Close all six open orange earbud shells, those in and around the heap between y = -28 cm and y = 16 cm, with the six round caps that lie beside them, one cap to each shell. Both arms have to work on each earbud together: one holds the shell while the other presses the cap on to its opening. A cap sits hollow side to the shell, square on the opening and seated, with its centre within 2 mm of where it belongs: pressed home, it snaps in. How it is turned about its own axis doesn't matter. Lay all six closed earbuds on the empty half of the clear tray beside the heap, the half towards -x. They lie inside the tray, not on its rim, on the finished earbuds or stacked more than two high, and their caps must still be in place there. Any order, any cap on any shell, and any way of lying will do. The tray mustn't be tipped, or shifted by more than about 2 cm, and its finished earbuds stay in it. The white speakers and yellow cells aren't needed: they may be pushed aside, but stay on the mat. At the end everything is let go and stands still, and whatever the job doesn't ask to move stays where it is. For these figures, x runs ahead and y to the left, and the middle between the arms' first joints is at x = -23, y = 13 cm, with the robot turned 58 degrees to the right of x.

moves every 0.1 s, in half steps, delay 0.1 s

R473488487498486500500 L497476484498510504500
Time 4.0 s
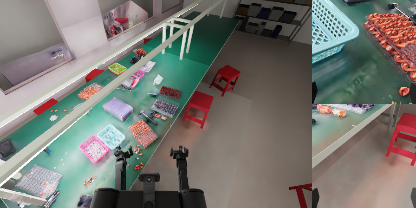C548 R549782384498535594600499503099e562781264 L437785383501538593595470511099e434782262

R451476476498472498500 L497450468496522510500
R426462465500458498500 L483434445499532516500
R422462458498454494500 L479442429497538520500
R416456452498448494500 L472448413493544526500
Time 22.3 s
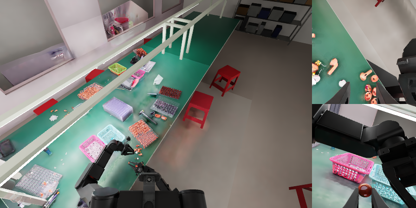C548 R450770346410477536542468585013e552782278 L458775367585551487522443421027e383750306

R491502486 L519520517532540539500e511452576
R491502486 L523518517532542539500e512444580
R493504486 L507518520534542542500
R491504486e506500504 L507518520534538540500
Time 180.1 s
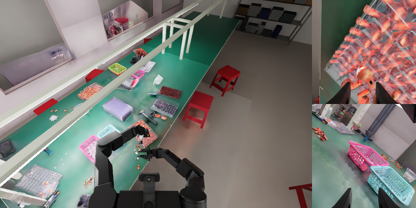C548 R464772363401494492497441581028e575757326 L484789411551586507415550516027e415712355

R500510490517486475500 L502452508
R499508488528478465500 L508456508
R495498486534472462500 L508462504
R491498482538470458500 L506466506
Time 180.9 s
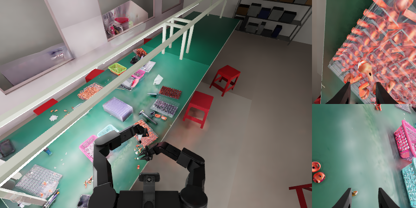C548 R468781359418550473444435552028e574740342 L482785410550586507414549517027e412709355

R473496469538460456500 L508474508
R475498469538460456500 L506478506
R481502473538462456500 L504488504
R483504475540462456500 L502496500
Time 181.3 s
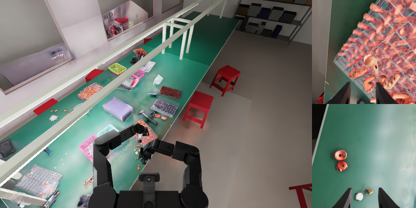C548 R467784355442577472419448527028e565729351 L483783411551586508415549518027e412708355

R483506475538462454500
R481502475536464458500
R481502479536464460500
R487504483530468465500
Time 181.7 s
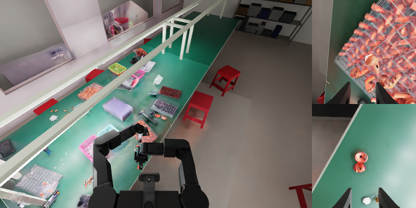C548 R468788350480597485402479496028e545718358 L483782411552585508415550518027e412708355

R487502489529472469500
R490508498521482481500
R490516504514490491500e456472500
R495520512508496496500e474476501
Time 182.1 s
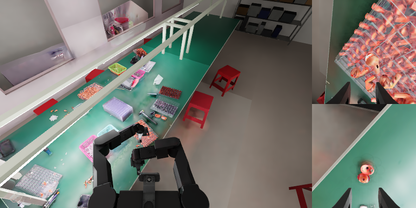C548 R466791347498600496402497480028e530713358 L483782411552585508415550518027e412708355

R499514512506496496500
R491508512508496500500
R492508504506496500500
R492504504506496500500e482486501
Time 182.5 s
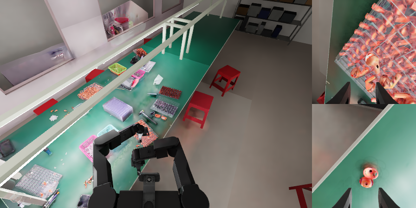C548 R467794348499600497402499481028e529712359 L483782411552585508415550518027e412708355

R492500502506496498500e482484501
R496496498502496496500
R488490505504494500500
R490490506506494500500
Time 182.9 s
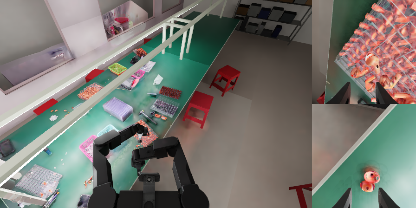C548 R467796348500600497402499481028e528712358 L483782411552585508415550518027e412708355

R492492506506496500500
R490494500
R496496500
R496498500
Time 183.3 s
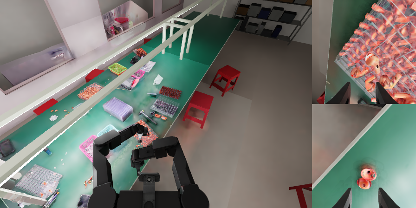C548 R466795348500600498402499480028e527711358 L483782411552585508415550518027e412708355

R498498502
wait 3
R500504502502498500500
R502506504
R502508506
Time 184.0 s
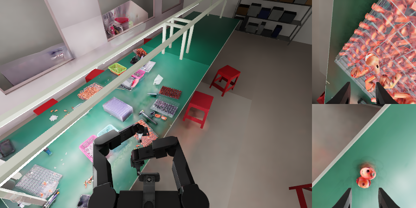C548 R466795348500600499402499479028e527710358 L483782411552585508415550518027e412708355

R500510508502498498500
R502514508e488492499
R500516504
R502514500
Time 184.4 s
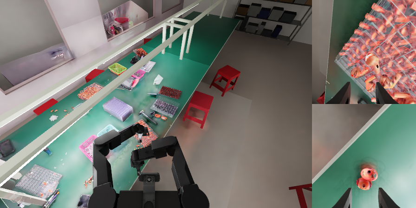C548 R466797349500600501403500477028e525710358 L483782411552585508415550518027e412708355

R502516498
R500518494
R502516494
R500514492
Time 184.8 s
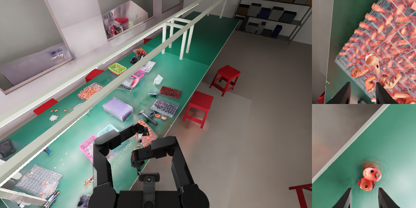C548 R466798351500600502403501477028e525710358 L483782411552585508415550518027e412708355

R502514490
R499512488
R499512486
R499510486
R501510486
R499510486
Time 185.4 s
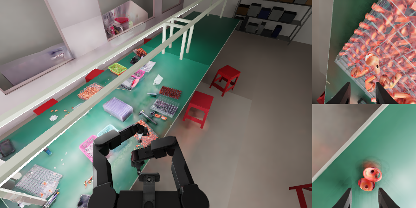C548 R466799351500600502403501477028e524710358 L483782411552585508415550518027e412708355

R500508492
R500504498
hold
hold
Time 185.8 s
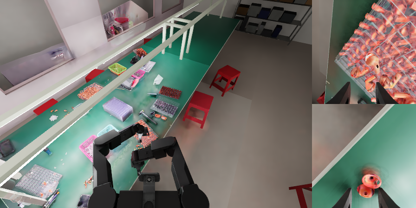C548 R466800350501600501403501478028e524711358 L483782411552585508415550518027e412708355

hold
R500500498500500500495 L500500500500500500495
R500500498500500500495 L500500500500500500495
R500500500500500502494 L500500500500500500491
R500500500500500502494 L500498500500500500495
R502500500498500500494
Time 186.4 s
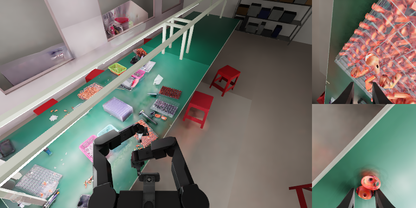C548 R466800349500600500403500477020e524711358 L483782411552585508415550518018e412708355

R502500500498500500494
R502500502500500500494
R502498504502500500495
R502500502500500500495
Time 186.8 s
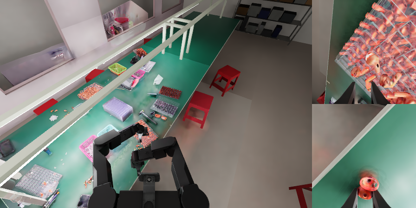C548 R466800349500600500403500477015e524711358 L483782411552585508415550518016e412708355

R502500500500500500507
R502480502
R500464500
R496464500 L491504488504514504500
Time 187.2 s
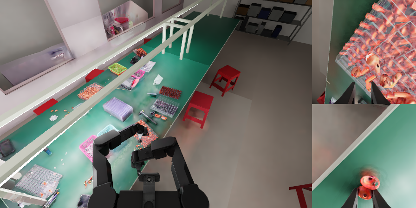C548 R467800349501600500403501477015e524711358 L483782411552585508415550518016e411708355

R494466506 L483508477510528508500
R498476510 L468514465519540513500
R500478506 L464520456519546515500
R500482508 L464524448519552517500
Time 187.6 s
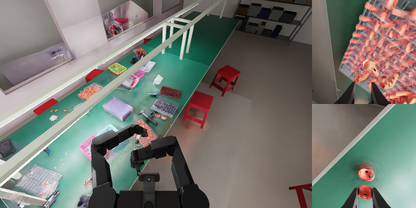C548 R466796348501600500403501476015e525709358 L481782407550586505419544540016e408706354

R500484508e498474504 L465522446521556517500
R502488510e498474504 L463522444523558517500
R505490518 L459520444523558517500
R502496510 L461520446519552515500
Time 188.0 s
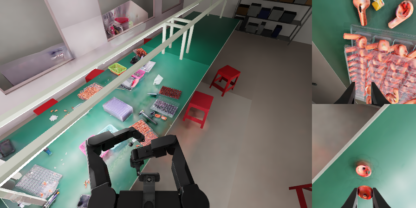C548 R465794348499600499403499477015e525707359 L474785397542591502439526575016e403702352

R502496508 L466518450519550513500
R500496506 L472518455517544513500
R500496506 L474516459513538511500
R500498504 L489522472508524508500
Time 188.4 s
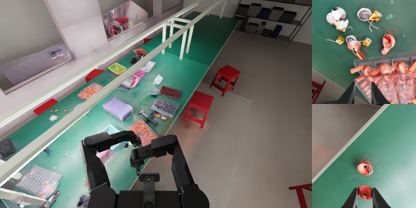C548 R466794348500600499403500477015e525706359 L468787389535594502463511592016e399699350

L497530486502510506500
Re494488500 L502534492500506504500
Re494486500 L504536492
R504498502 L506538492
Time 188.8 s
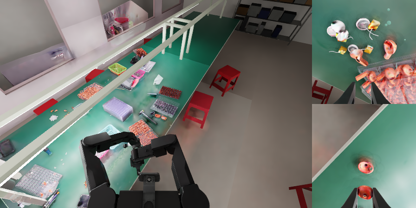C548 R466794349500600500403500477015e524705359 L467789387534594504473506596016e399699350

L505540488496504504500
L501534488498502504500
L500528490
L499524488
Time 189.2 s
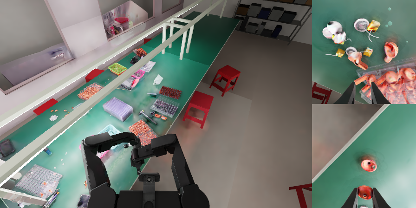C548 R466794350500600501403500477015e524704359 L468791387534594504473506596016e400700351

L501524486496504504500
L501524486496504504500
L501524488
L502520490
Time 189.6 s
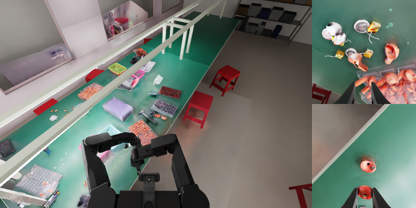C548 R466794349500600500403500477015e524704359 L468792387533594503473506596016e400700351

L500510494
hold
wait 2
L498496502492488506500
L498490504486474511500
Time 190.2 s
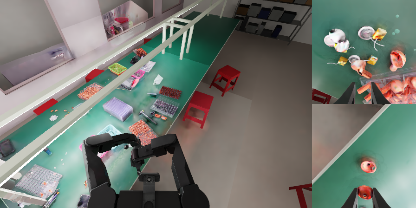C548 R466794349500600500403500477015e524704359 L467794386531595502472507596016e401701351

L506482508482464511500
L508474510479462513500
L513468513481462513500
L513464521483460513500
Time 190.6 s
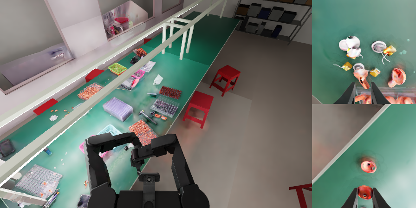C548 R467794349500600500403500477015e524704359 L466794385519598492447517583016e404702353

L509462524484464511500
L507462528488468511500
L509480522494480504500
L513496515500492498500
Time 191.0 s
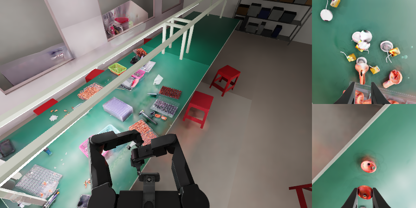C548 R466794349500600500403500477015e524704359 L466792386511598483428519566016e408701354

L508506508
L508510504
L508512498
L508512496
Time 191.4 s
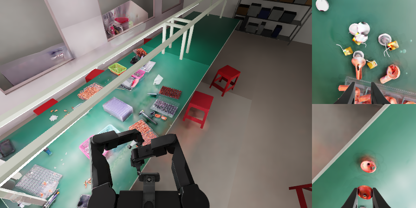C548 R466794349500600500403500477015e524704359 L467793388511598484426519565016e410702355

L506504500
L504500500
L504498500
L504498500
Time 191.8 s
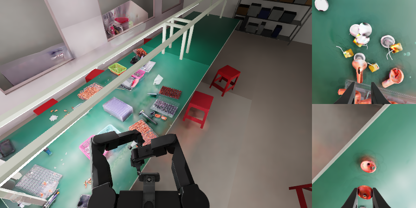C548 R466794349500600500403500477015e524704359 L467794388512598484426519564016e410703355

L504498500
L504498500
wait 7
L502502498510500498500
L502506496520498495500
L501508484520502495500
L495514480516502495500
L495516486508502498500
